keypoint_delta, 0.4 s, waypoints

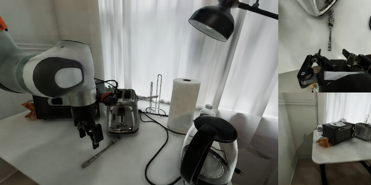R -180 327 341, 0 100 0, 80 0 -61, 82. Camera 416, 1 34 94, 100 -2 0

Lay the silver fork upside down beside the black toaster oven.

R501542498526501479476500520
